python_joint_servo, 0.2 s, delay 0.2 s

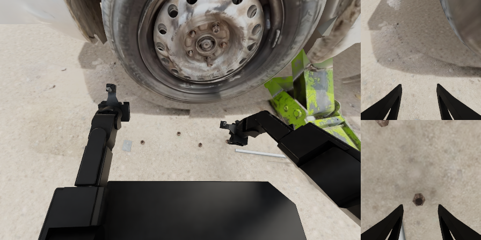R joints -31 19 40 -36 14 51 14, 533 -219 45, 9 26 -96, 96 -26 2, 49. L joints 5 -7 1 84 1 0 -34, 599 268 229, 82 8 -56, 3 -99 -11, 50. Torso joints 328. Base. Camera 220 25 761, 50 0 -87, 0 -100 0
right.servo_j([-0.541, 0.330, 0.691, -0.635, 0.244, 0.897, 0.250])
right.gripper.move(0.049)
left.servo_j([0.084, -0.124, 0.019, 1.474, 0.017, -0.001, -0.593])
left.gripper.move(0.050)
torso.move(0.328)
base.move(0.000, 0.000, 0.000)

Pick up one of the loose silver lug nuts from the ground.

right.servo_j([-0.619, 0.269, 0.828, -0.450, 0.356, 0.869, 0.053])
right.gripper.move(0.050)
